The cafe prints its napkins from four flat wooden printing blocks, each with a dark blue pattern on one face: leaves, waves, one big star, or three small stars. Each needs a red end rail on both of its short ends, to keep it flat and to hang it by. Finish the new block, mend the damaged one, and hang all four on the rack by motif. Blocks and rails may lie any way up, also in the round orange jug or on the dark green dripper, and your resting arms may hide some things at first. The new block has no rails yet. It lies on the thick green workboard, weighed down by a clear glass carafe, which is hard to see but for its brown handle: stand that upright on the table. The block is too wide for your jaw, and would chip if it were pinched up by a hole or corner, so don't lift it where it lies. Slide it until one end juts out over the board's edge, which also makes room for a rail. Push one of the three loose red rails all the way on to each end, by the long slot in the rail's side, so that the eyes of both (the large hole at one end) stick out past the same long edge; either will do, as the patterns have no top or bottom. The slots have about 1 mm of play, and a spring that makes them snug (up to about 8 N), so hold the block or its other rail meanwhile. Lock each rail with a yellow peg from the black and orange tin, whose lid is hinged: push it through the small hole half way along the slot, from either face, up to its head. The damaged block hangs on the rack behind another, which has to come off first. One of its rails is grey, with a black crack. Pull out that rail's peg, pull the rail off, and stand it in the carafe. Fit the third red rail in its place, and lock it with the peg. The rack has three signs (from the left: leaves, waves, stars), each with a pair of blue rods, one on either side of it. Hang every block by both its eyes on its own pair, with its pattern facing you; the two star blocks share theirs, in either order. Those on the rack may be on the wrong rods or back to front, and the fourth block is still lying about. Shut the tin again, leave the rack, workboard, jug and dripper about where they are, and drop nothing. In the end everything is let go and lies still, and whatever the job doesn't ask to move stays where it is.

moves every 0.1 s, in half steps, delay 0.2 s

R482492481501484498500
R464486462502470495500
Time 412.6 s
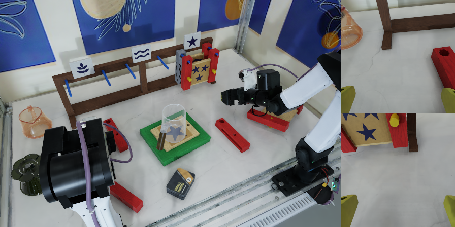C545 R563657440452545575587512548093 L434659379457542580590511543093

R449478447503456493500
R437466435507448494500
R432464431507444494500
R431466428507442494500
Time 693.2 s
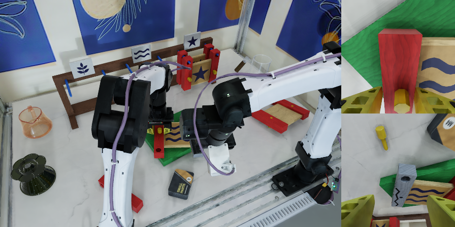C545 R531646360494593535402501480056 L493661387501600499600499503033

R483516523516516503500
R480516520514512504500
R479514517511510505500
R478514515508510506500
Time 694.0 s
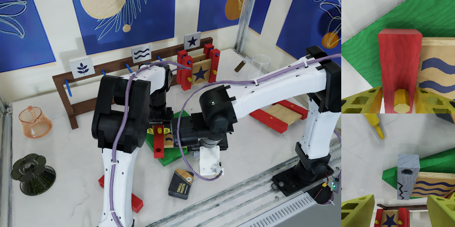C545 R530650364501589546400505491056 L493661387501600499600499503033

R478508510506506507500
R481506509506504507500
R481506509504504506500
R482506507504504506500
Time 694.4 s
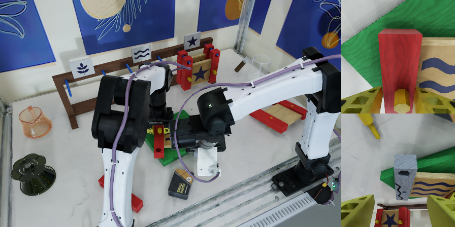C545 R529651365500588548400504493056 L493661387501600499600499503033

R484506506502504505500
R487502505
R489496504
R493494501
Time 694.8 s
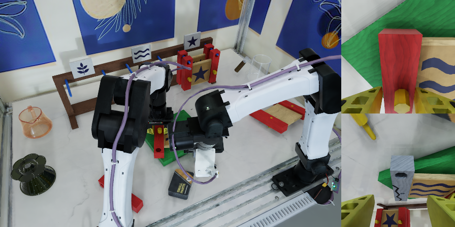C545 R527652365500587549400503494056 L493661387501600499600499503033

R495494502
R497496501
hold
hold
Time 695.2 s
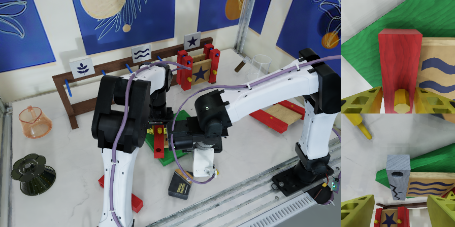C545 R526651365499587549400502494056 L493661387501600499600499503033

hold
R504524506500498500500
R506544511
R510552511502496501500
R510550513
R503542512502494501500
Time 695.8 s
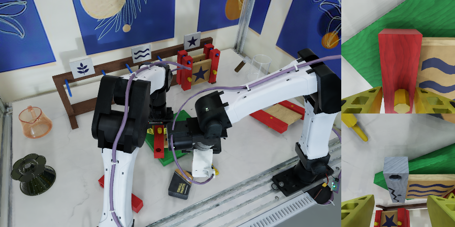C545 R526654366498587549400500495056 L493661387501600499600499503033

R501534513500494500500
R502526510501494498500
R505526509502492496500
R508528508500492496500
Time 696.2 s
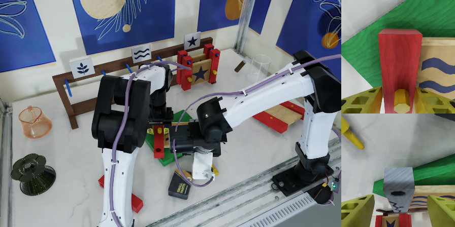C545 R526660368497587549400498496056 L493661387501600499600499503033

R511530509501494494500
R510528511501494494500
R509528508501494494500
R510528507501494494500
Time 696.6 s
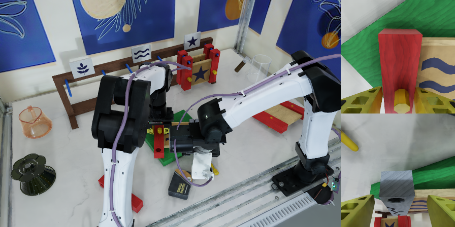C545 R526662370495587549400497495056 L493661387501600499600499503033

R511524505501494494500
R512518503501494494500
R512514503501494492500
R513514501501494492500
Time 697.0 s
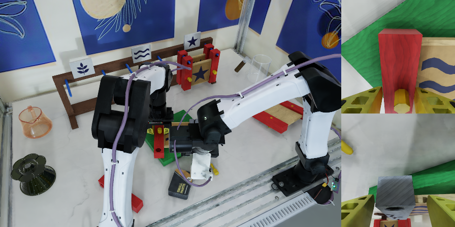C545 R526664370495587549400497495056 L493661387501600499600499503033

R513514501501494492500
R513512501501494492500
R513510501501496494500
R508508501
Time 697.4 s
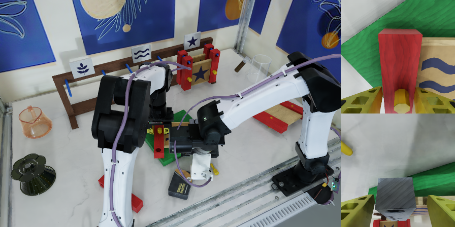C545 R526665371495587549400498494056 L493661387501600499600499503033

R504504500
hold
hold
hold
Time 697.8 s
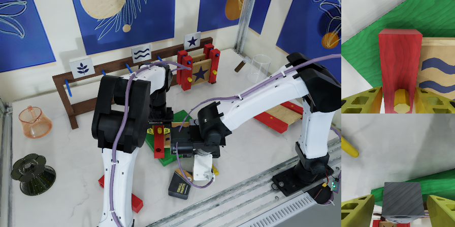C545 R527666371497587550400500493056 L493661387501600499600499503033

R500500500500500500460
R500500500500500500460
R500500500500500500464
R502500501500500500468
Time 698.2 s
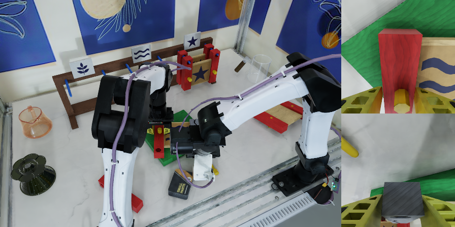C545 R527666371497587550400500493035 L493661387501600499600499503033

R502500501500500500468
R502500501500500500468
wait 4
R500496500 L500494500500500500490
R500490500 L500490500
R500480500 L500480500
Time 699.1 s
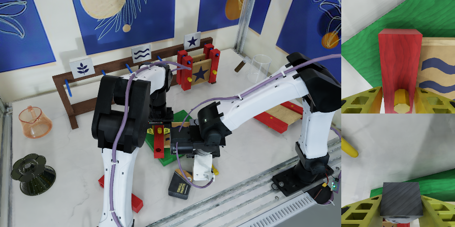C545 R527666371496587550400500493033 L493661387501600499600499503033

R500470500 L500470500
R503462499 L498462499
R504454500 L498456499
R510454502499502497490 L492460499500500504490
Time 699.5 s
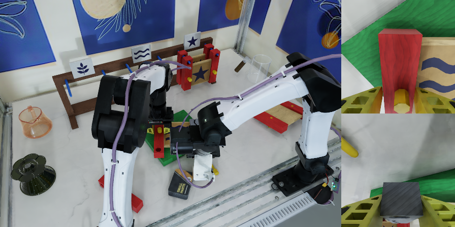C545 R527666371497587550400500493033 L493660387501600499600499503033

R516456503500502496490 L487462499
R521462503501504494490 L483468499501498507490
R525468502501504494490 L479472497500498509490
R531472505500506491490 L475474498500498511490
